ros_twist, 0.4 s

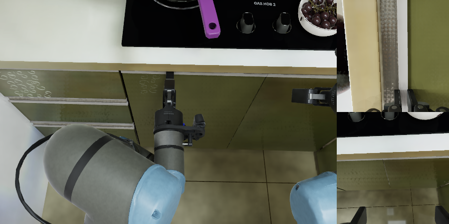R 371 -336 109, 48 0 -88, -2 -100 -1, 87. L 514 -21 -66, 100 0 -2, -2 0 -100, 12. Camera 61 -30 694, 41 1 -91, 3 -100 0

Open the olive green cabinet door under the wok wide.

right_twist: {linear: {x: 0.004, y: 0.005, z: -0.003}, angular: {x: 0.01, y: 0.00, z: 0.00}}
right_gripper: {position: 0.048}
left_twist: {linear: {x: -0.006, y: -0.001, z: 0.001}, angular: {x: 0.00, y: -0.01, z: -0.05}}
left_gripper: {position: 0.000}
